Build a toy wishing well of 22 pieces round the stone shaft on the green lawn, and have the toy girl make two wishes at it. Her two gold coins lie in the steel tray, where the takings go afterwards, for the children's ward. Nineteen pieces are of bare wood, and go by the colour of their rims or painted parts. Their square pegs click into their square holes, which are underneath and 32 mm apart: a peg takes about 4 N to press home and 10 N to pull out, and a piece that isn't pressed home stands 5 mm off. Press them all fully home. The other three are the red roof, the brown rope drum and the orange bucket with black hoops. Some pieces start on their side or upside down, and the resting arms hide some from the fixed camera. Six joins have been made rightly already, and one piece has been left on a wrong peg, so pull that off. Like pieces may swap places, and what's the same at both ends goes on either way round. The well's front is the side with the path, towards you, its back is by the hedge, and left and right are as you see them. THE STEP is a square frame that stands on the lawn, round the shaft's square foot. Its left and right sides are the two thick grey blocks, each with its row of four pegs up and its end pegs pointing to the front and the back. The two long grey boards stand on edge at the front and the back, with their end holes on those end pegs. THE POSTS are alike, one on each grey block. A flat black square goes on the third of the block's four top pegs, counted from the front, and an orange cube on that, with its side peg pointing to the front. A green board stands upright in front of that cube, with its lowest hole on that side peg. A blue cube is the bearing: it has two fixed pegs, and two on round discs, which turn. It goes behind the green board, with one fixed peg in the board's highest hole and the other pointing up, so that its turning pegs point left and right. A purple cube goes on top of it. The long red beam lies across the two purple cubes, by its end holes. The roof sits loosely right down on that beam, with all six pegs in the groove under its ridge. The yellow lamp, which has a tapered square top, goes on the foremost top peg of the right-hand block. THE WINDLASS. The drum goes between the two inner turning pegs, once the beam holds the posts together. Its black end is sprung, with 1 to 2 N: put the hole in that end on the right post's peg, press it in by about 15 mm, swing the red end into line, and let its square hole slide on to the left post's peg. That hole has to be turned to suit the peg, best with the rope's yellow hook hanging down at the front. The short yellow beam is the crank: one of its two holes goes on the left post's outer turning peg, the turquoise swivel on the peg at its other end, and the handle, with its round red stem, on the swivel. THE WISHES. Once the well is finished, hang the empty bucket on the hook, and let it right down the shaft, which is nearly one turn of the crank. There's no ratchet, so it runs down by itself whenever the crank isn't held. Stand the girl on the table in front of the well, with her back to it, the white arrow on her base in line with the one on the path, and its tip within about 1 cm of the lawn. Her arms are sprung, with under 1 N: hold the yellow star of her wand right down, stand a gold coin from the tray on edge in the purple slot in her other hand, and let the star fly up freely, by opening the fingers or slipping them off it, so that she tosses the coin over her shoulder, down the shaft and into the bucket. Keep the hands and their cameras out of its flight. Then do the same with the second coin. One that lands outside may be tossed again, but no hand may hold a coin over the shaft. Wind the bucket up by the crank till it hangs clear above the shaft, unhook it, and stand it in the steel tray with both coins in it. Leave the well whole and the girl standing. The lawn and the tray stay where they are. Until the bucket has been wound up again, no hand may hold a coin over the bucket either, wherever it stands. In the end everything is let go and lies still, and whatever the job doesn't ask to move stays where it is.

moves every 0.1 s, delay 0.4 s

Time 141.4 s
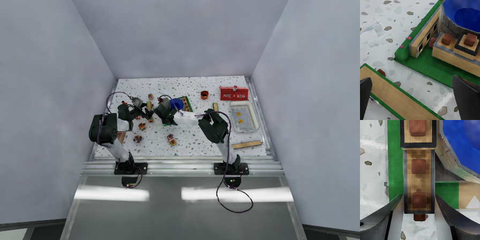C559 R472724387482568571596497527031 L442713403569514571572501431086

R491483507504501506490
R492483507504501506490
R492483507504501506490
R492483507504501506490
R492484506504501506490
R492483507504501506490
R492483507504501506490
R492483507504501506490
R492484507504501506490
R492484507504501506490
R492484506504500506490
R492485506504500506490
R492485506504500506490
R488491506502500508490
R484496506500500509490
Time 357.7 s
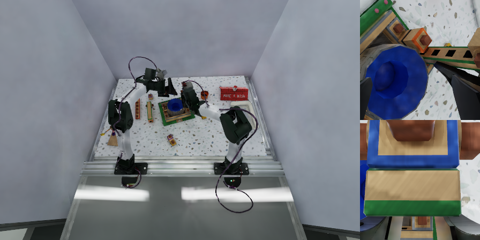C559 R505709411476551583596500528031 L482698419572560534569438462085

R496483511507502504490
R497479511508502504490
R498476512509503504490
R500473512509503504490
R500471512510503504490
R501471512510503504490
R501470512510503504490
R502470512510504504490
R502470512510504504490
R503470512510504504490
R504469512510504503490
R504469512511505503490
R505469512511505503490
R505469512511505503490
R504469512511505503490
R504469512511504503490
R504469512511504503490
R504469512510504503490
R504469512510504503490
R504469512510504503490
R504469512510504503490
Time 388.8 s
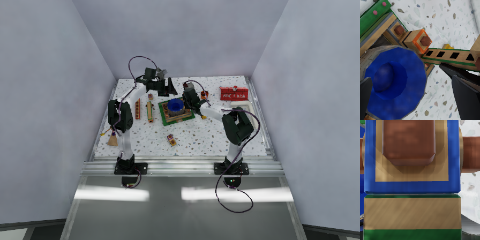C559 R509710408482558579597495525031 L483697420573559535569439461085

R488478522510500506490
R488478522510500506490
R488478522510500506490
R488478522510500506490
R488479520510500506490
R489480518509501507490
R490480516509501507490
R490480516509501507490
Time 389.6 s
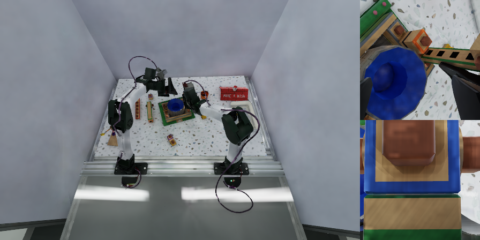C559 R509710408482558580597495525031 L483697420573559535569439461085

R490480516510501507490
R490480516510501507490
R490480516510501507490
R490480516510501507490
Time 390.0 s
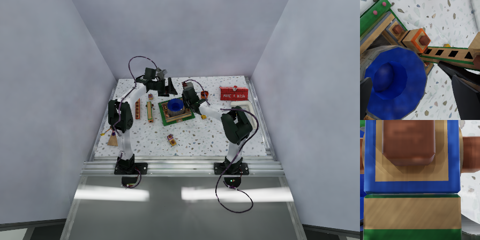C559 R509710409482558579597494526031 L483697420573559535569439461085

R490480516510501507490
R491480516510501507490
R491480516509501507490
R498488504504500504490
R505495493499500500490
R502490495500499502490
R499484497501499504490
R500487494499498504490
R501491490498498505490
R499491494498498504490
R497491498499498504490
R497493496499498504490
R498496495499498503490
R498497494499498503490
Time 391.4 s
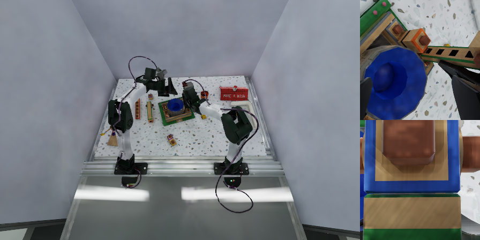C559 R509710409483559579597494525031 L483697420573559535569439461085

R498497494499498503490
R498497495499498504490
R498497494499498504490
R498497494499498504490
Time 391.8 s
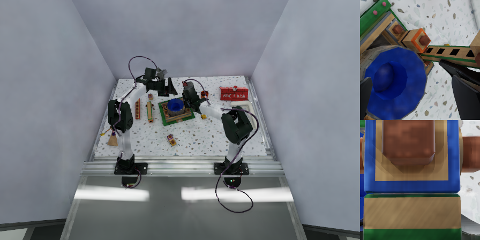C559 R509710409483559579597494525031 L483697420573559535569439461085

R498497494499498503490
R498497494499498503490
R498497494499498504490
R498497494499498504490
R498497494499498504490
R498497494499498503490
R498497494499498503490
R498497495499498503490
R498497495499498503490
R498496495499498503490
R498497495499498503490
R498497495499498503490
R498496495499498503490
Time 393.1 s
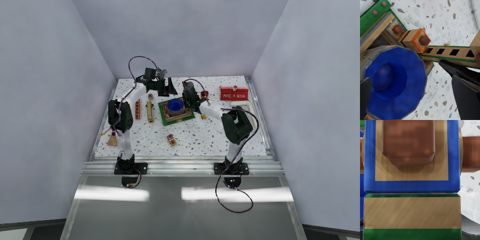C559 R509710409482559579597495526031 L483697420573559535569439461085

R498496494499498503490
R499496495499499503490
R498496494
R499496495
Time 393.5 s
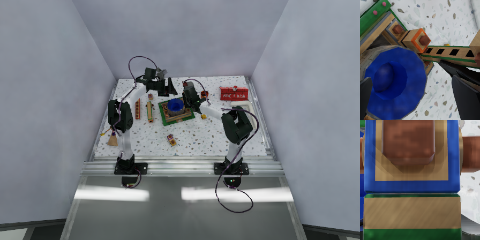C559 R509710409482559579596495526031 L483697420573559535569439461085

R499496495
R499496495
R499496495
R499496494
R499496495
R499496495
R500497495
R500498495
R500498495
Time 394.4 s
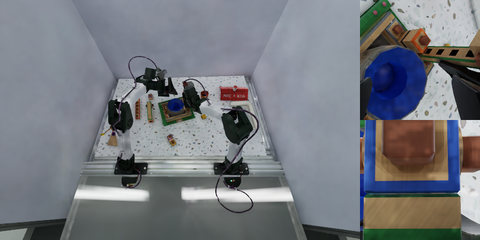C559 R509710409481559578596497526031 L483697420573559535569439461085

R500498496
R500498496
R500498495
R500498496
R501498496
R497493497501498502490
R495488499502497504490
R495488499502498504490
R497488499502498503490
R497489501502499502490
R496490503
R495491504
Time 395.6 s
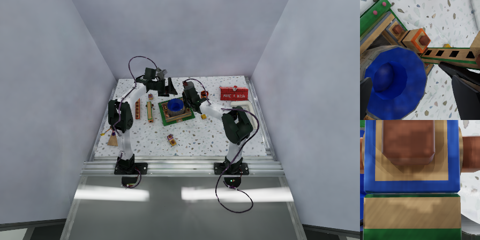C559 R508709409479559578596498527031 L483697420573559535569439461085

R494490506502499502490
R494492507
R493494507
R493496508501499501490
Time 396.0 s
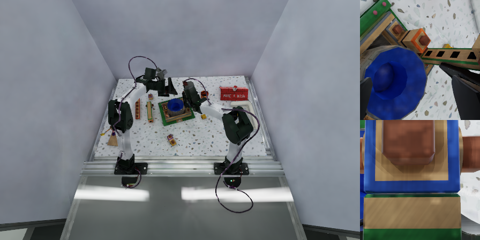C559 R508709409479559578596499527031 L483697420573559535569439461085

R493498509501499501490
R493498510502500502490
R494497511503500502490
R494497511503500502490
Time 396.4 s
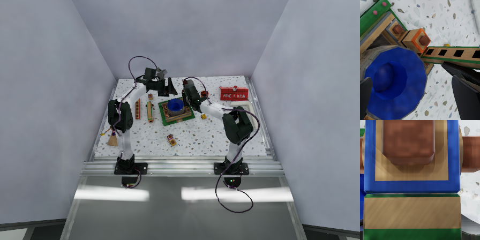C559 R507706410478557579596500527031 L483697420573559535569439461085

R494497511503500502490
R494497511503500502490
R494497511503500502490
R494497510503500502490
R494496510504500503490
R494496510504500503490
R494496510504500503490
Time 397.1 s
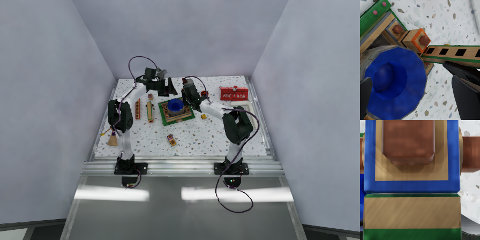C559 R506705411477556580596500527031 L483697420573559535569439461085

R494496510504500503490
R494496510504500503490
R494496510504500503490
R495495510504500503490
R495495510504501503490
R495495510504501503490
R499500502502500501490
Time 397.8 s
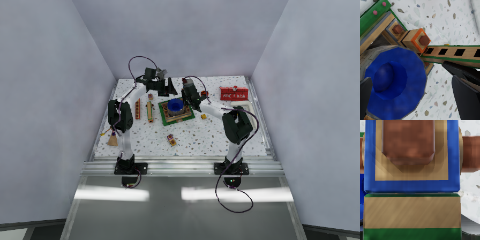C559 R506705411477557579596500528031 L483697420573559535569439461085

R503505494499499500490
R506505490
R509506485
R509505486
R508501487
R502500494499500499490
R500504498
R500505497
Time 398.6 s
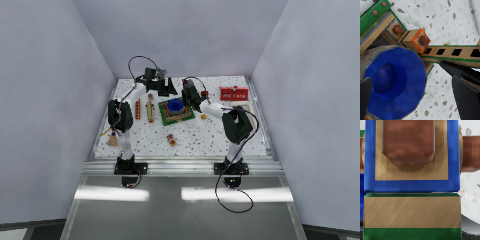C559 R507707411477557579596500528031 L483697420573559535569439461085

R500505497
R500505497
R501505497498500498490
R501505497498500498490
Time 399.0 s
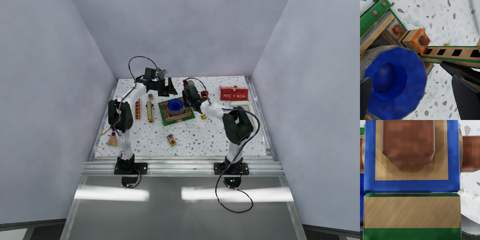C559 R507707410477556579596500528031 L483697420573559535569439461085

R501505497498500498490
R501505497498500498490
R500505497498500498490
R501505497498500498490
R502505497498500498490
R503505497498500498490
R502505497498500498490
R502505496
R502505496
R502505496
R502505497
R502505496
R502505497
R503505497
R503505497
R503505497
R502504497
R502505497
R502504497
R502504497
R502504497
R502504498
R502504498
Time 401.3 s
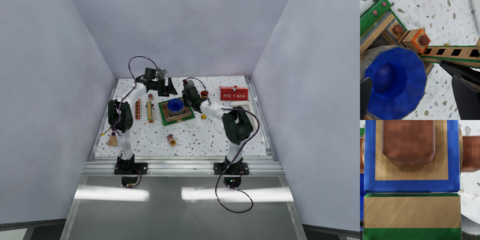C559 R507707410477557579596500528031 L483697420573559535569439461085

R502504498
R502504497
R502503498
R502503498
R502503498
R502502498
R502502498
R502502498
R502502499
R502502498
R501504500498500499490
R499507501497500498490
R498506503497500499490
R497504503
R498502502
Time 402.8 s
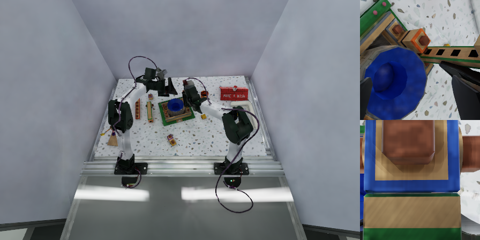C559 R507708410477558579596500528031 L483697420573559535569439461085

R497501502
R496499504500500500490
R496499505501500501490
R496496507503500502490
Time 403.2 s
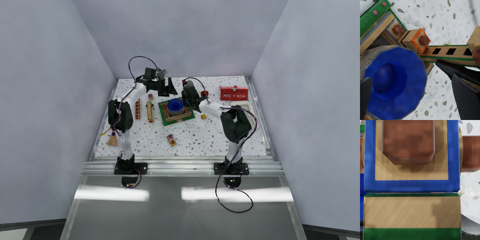C559 R507709411478559578596499528031 L483697420573559535569439461085

R496491510505501503490
R495491509505501503490
R495491509505501503490
R495491509505501503490
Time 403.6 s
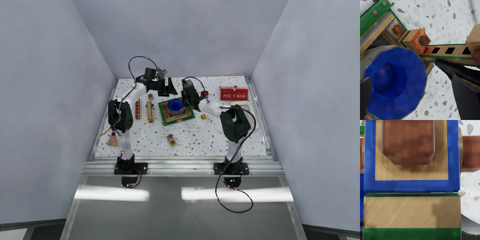C559 R506709412478560577596499528031 L483697420573559535569439461085

R496491510505501503490
R496491509505501503490
R496491509505501503490
R495491509505501503490
R496491509505501503490
R495491509505501503490
R496491509505501503490
R496491509505501503490
R496491509505501503490
R495491509505501503490
R495491509505501503490
R496491509505501503490
R496491509505501503490
R496491509505501503490
R495489509505501503490
R495488510505501503490
R495487510505501503490
R495486510505501503490
R495486509505501504490
R495485509505500504490
R495485509505500504490
R494484509504500504490
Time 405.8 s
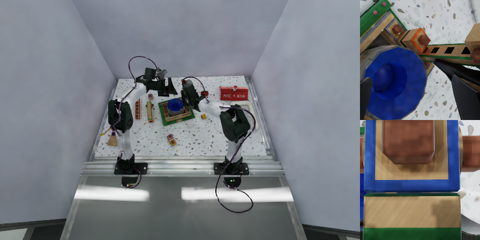C559 R506709412478560577596499528031 L483697420573559535569439461085

R494483509504500504490
R494483508504500504490
R494483508505500504490
R494483507504500504490
R494483507504500504490
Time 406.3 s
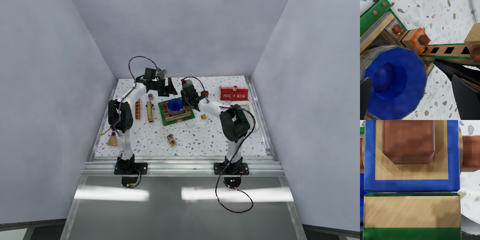C559 R506709412478560577596499528031 L483697420573559535569439461085

R494484507504500504490
R494485507504500504490
R495488505504500504490
R496489505504500504490
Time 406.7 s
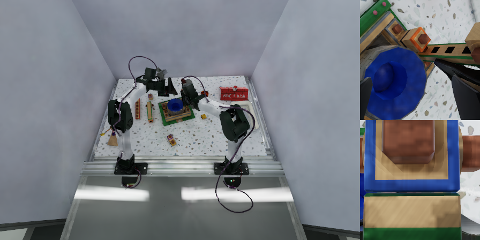C559 R506708413478560577596499528031 L483697420573559535569439461085

R496489505504500504490
R496489505504500504490
R496489505504500504490
R496489505504500504490
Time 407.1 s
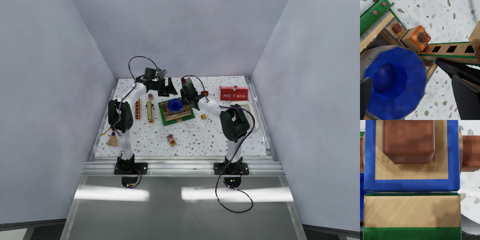C559 R505707413478560577596499528031 L483697420573559535569439461085

R496489505504500503490
R496490504503500503490
R496490504503500503490
R497493503502500502490
R498495502
R499498500501500500490
R500500499500500499490
R501501499
R502502498499500499490
R502502498
R502502498
R501502498
R501502498
R501502498
R501502498
R501502498
R501502498
R502502498
R502502498
R502502498
R501502498
R501502498
R501502498
R502502498
R502502498
R502502498
R501502498
R501502498
R501502498
R502502498
R502502498
R502502499
R502502498
R501502498
R501502498
R501502498
R502502498
R501502498
R502502498
R501502498
R502502499
R501502498
R502502498
R501502498
R502502499
R501502498
R503502490
R505501481
R506503481
R505500482499500499490
R503497493497500501490
R504503498493500500490
R506505499492500500490
R506506498492499500490
R506509497493499500490
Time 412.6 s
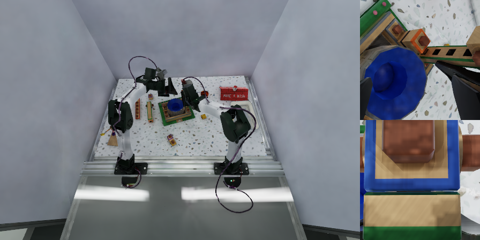C559 R506708411479560577596499527031 L483697420573559535569439461085

R505508499495500499490
R505507498495500498490
R505506497496500498490
R505506497496500498490
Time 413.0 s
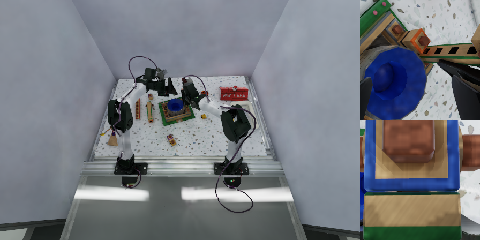C559 R506707412477561576596502527031 L483697420573559535569439461085

R505506497496500498490
R505506497496500498490
R505506497497500498490
R505506497496500498490
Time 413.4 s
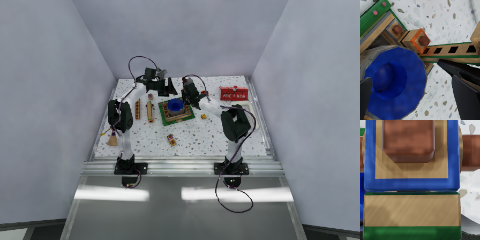C559 R506707412477561576596502528031 L483697420573559535569439461085

R505506497496500498490
R505506497496500498490
R505506497496500498490
R505506497496500498490
R505506497497500498490
R505506497497500498490
R504506497
R501505496
R499505495
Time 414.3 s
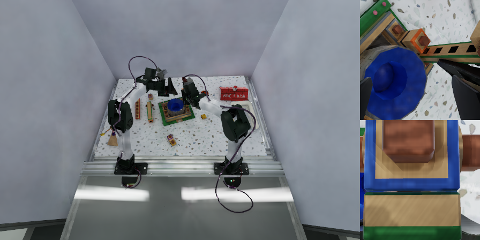C559 R506707412477562575596502528031 L483697420573559535569439461085

R499505495
R499505495
R499504496
R499504496
